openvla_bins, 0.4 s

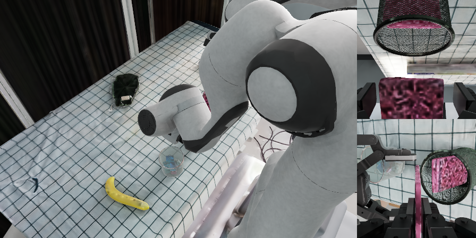R 121 -102 937, -34 88 34, 52 -12 84, 5. L 86 -29 955, 51 -12 85, -78 -48 40, 70. Camera 880, -1 -64 -77

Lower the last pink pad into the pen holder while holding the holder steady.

127 127 128 128 128 128 0 118 139 123 139 136 122 211
